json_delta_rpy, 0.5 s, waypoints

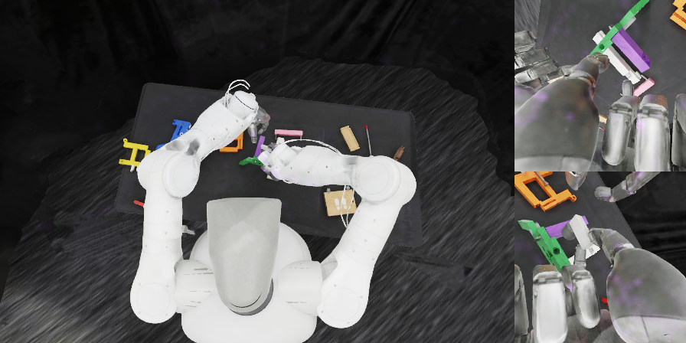R 470 -62 186, 74 49 -47, 50 9 86, 14, tips -41 -84 195, -41 -105 196, -24 -78 98, -3 -82 92, 18 -87 80. L 515 -10 203, -31 12 -94, 87 -37 -33, 35, tips -46 72 198, -46 116 198, -25 75 101, -5 78 96, 15 80 86. Camera 42 -27 1288, 30 1 -96, 2 -100 -1

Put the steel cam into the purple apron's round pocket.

{"right": {"position": {"x": 0.1, "y": 0.2, "z": 0.2}, "rotation": {"roll": 0.0, "pitch": -0.1, "yaw": 0.1}, "grip": 0.00, "thumb": {"thumb_x": -0.1, "thumb_y": 0.1, "thumb_z": 0.1}, "ring": {"ring_x": 0.0, "ring_y": -0.1, "ring_z": -0.1}}, "left": {"position": {"x": -12.8, "y": -22.6, "z": 14.5}, "rotation": {"roll": 11.5, "pitch": -3.9, "yaw": -14.7}, "grip": 0.36, "little": {"little_x": 0.0, "little_y": 0.1, "little_z": -0.1}}}
